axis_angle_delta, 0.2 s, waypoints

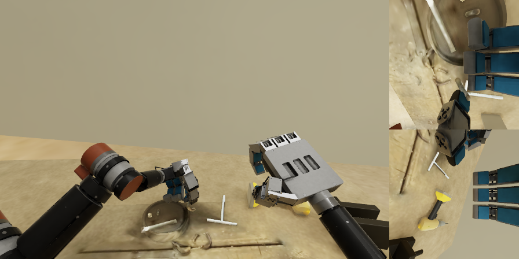R 538 -178 244, 54 -3 -84, -80 28 -53, 29, tips -99 -65 136, -97 -107 133, -71 -123 130, -44 -138 125. L 620 7 95, -42 -35 -84, 81 28 -52, 0, tips -99 75 129, -84 91 117, -48 87 88, -24 102 77. Base. Camera 113 0 547, 94 0 -35, 0 -100 0

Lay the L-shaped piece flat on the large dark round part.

right gripper: 3.1; thumb: 0.1 0.0 0.0; index: 0.0 0.1 0.0; middle: 0.0 0.0 0.0; ring: 0.0 0.0 0.0
left position: 0.5 2.4 -0.4; rotation: 0.90 -0.22 -0.38 10.0; thumb: 0.0 0.0 0.0; index: 0.0 0.0 0.0; middle: 0.0 0.0 0.0; ring: 0.0 0.0 0.0
base: 0.0 0.0 0.0
